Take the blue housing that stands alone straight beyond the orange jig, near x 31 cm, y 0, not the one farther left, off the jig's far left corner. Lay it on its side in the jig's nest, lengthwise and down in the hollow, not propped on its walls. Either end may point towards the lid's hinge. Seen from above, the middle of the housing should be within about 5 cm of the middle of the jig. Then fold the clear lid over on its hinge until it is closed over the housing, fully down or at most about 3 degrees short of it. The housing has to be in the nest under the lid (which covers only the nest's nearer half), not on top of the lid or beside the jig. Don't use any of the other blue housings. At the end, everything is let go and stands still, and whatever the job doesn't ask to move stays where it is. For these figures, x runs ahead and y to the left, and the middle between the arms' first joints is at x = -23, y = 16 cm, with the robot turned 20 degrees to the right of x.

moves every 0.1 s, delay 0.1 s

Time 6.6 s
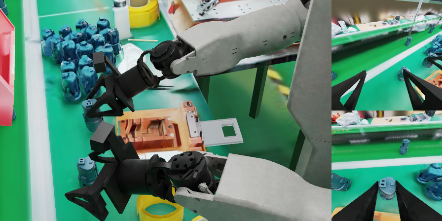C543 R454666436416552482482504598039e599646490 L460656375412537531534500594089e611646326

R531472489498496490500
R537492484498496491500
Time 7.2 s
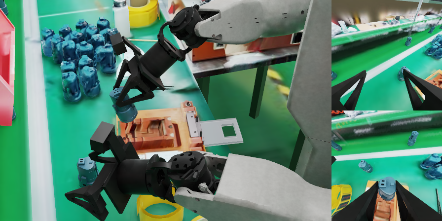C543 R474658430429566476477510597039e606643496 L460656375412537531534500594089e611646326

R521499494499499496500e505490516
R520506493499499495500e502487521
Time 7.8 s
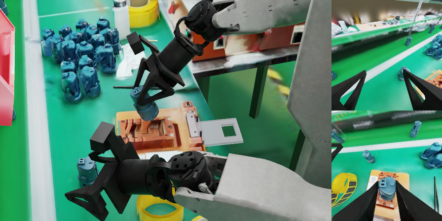C543 R485660429435572474477513596039e608637504 L460656375412537531534500594089e611646326

R509500499500498498500
R501496509502501500500
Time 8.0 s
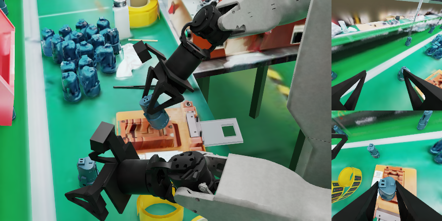C543 R488662428438573472475515596039e608635507 L460656375412537531534500594089e611646326

R504499502e494488516
R508501497499499498500e493486518
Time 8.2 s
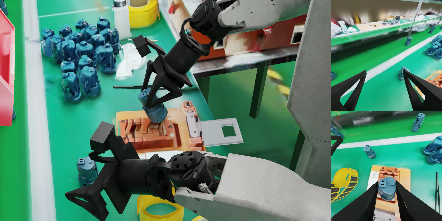C543 R488662428437573474476514596039e607633510 L460656375412537531534500594089e611646326

R506499500
R498496508
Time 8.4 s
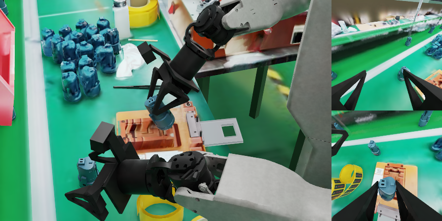C543 R491662427440574471474516595039e607632512 L460656375412537531534500594089e611646326

R498498503
Re497497504
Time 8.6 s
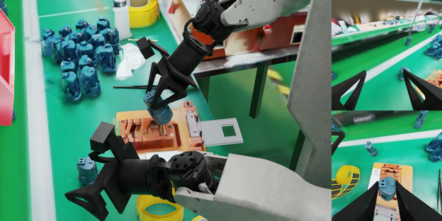C543 R490662429439574472475515596039e607631513 L460656375412537531534500594089e611646326

Re497497503
R499498501
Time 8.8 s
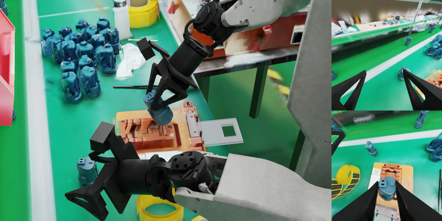C543 R491662427439574471474515595039e606631513 L460656375412537531534500594089e611646326

R498498502
hold
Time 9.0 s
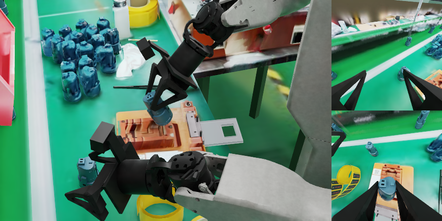C543 R490662428439574472474515595039e606631513 L460656375412537531534500594089e611646326

hold
hold
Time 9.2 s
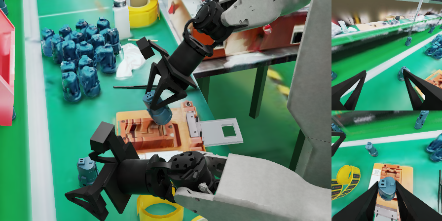C543 R490661428439574472474515595039e606631513 L460656375412537531534500594089e611646326

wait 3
R501510501499501496507
R502520502499501493500
R502527503499501491500e490496504
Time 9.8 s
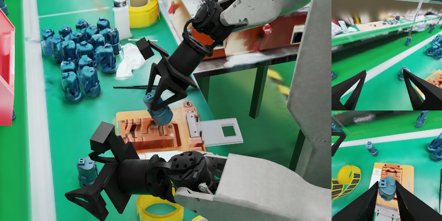C543 R491664429442576472476517595039e605630513 L460656375412537531534500594089e611646326

R501527503499501491500e488494507
R495521502499500493500
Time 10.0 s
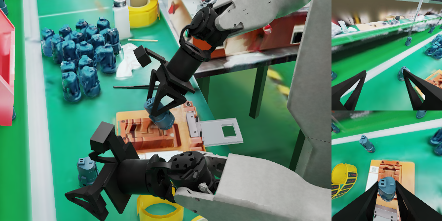C543 R490668429445579472478519596039e603630514 L460656375412537531534500594089e611646326

R494523501500500494500
R499520501501501495500
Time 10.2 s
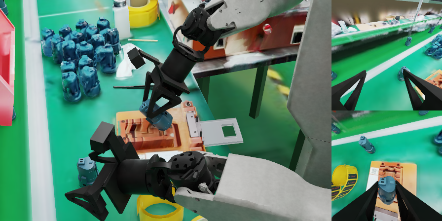C543 R487670428447579470478522595039e600630514 L460656375412537531534500594089e611646326

R500521501502500495500e487494505
R500519499501499496500e485491509
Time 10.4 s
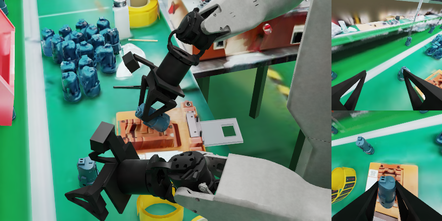C543 R486671428446579471480521596039e597630514 L460656375412537531534500594089e611646326

R499519500501499496500
R500516502501500497500
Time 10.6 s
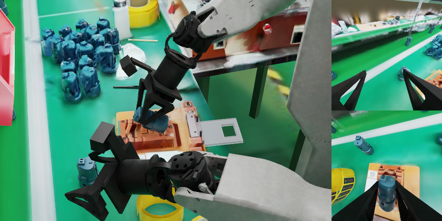C543 R484673427448580470479522595039e595629514 L460656375412537531534500594089e611646326

R501515501502500497500
R501515501502500497500e491494505
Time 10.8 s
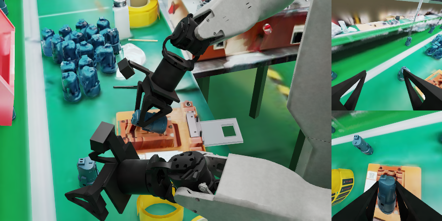C543 R484675427448580470479522595039e594629514 L460656375412537531534500594089e611646326

R500514501e489493507
R500512501
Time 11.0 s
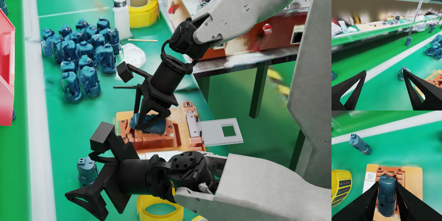C543 R483677427449581471480521596039e592628515 L460656375412537531534500594089e611646326

R500510503
R502507501
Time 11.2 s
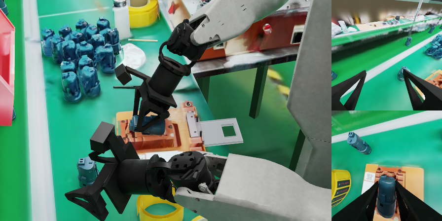C543 R483678427450581471480521596039e591627515 L460656375412537531534500594089e611646326

R502505501
R503505501e499497503
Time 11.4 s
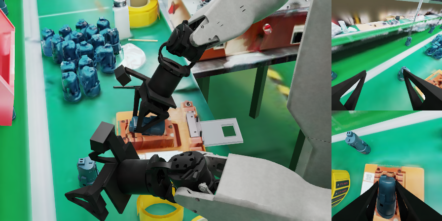C543 R483678427450581471480521596039e590627515 L460656375412537531534500594089e611646326

R503504501
R503504501
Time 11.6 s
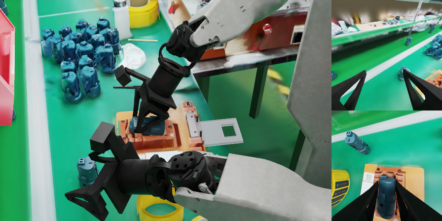C543 R483678427449581471480521596039e590627516 L460656375412537531534500594089e611646326

R503503501
R503503501
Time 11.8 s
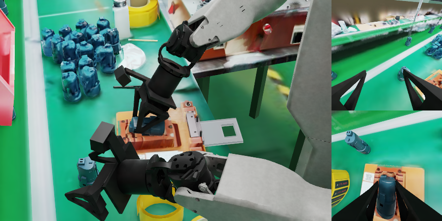C543 R483678427450582471479521596039e590627516 L460656375412537531534500594089e611646326

R502503501
R502503501
R502502501
R502502501
R502502501
R501502501
R501502501
R501502500
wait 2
R499502500
R497503500
R497503500
R497501500
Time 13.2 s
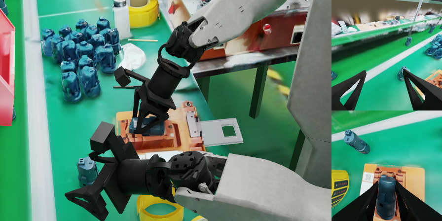C543 R482679427450582471480521596039e589627516 L460656375412537531534500594089e611646326

R498499500
R498499500
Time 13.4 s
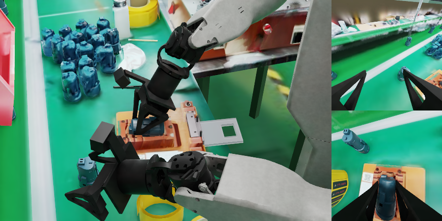C543 R482680427451582471480521596039e589627516 L460656375412537531534500594089e611646326

R498499499
R498499500
R498499500e497497502
R498499500
R498498500
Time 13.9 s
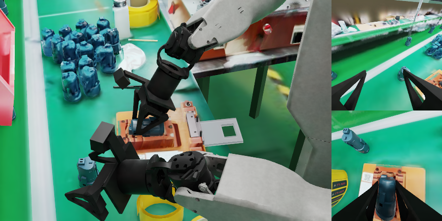C543 R482680427451582472479520596039e589627516 L460656375412537531534500594089e611646326

R498498500
R499498500
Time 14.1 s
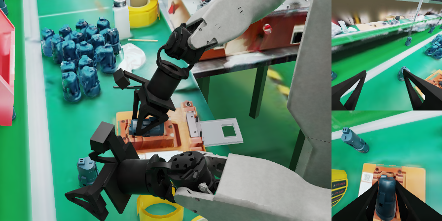C543 R482680427451582472479520596039e589626516 L460656375412537531534500594089e611646326

R499498500
R499498500
R499498499
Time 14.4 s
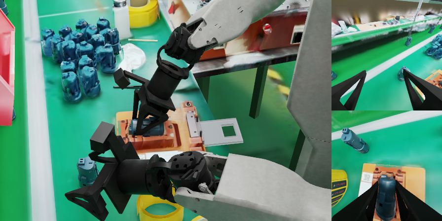C543 R482680427451582472480521596039e589626516 L460656375412537531534500594089e611646326

hold
R496499498
R494499496
R492499495
R494500497
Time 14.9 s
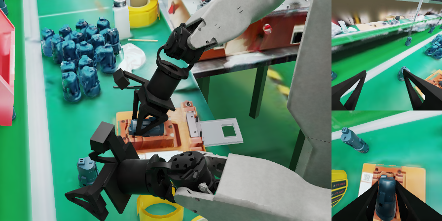C543 R482681427452583472480521596039e588626516 L460656375412537531534500594089e611646326

R495499498e494497502
R496498498e495497502
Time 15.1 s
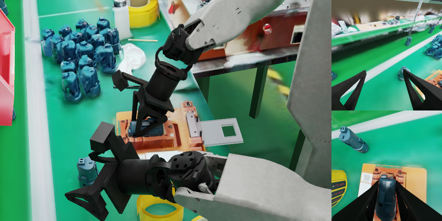C543 R482681427452583472480520596039e587626516 L460656375412537531534500594089e611646326

R495497498
R496497497
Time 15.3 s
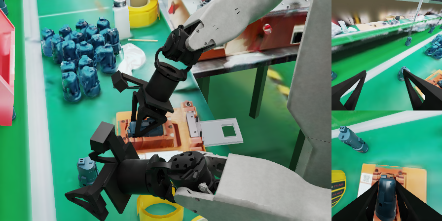C543 R482681427452583473479519596039e586626516 L460656375412537531534500594089e611646326

R497497497
R498498499
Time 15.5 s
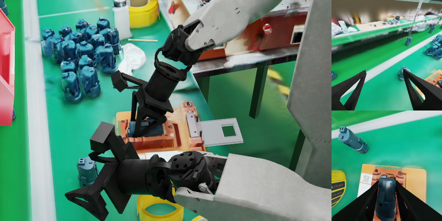C543 R481681427451583473480520596039e586626516 L460656375412537531534500594089e611646326

R498498499
R499498499
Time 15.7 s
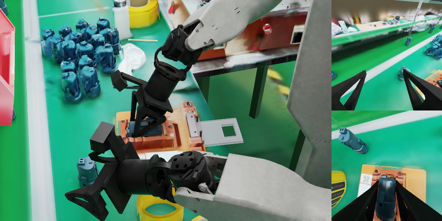C543 R481681427451583473480520596039e586626516 L460656375412537531534500594089e611646326

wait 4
R500500500500500500514
R500500499500500500510
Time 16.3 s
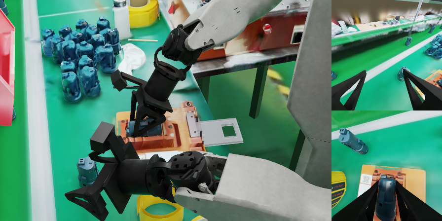C543 R481681426451583472479520596043e586626516 L460656375412537531534500594089e611646326

R500501500500500500506
R500501502
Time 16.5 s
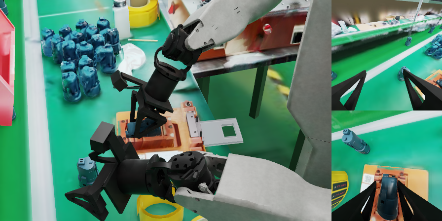C543 R481680426451582471479521596049e586626516 L460656375412537531534500594089e611646326

hold
hold
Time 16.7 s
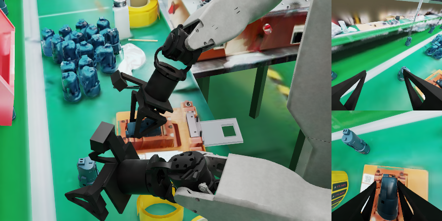C543 R481680426451582471479521596049e586626516 L460656375412537531534500594089e611646326

R499491501501501506500
R499482501503502511500
R501477499503502513511
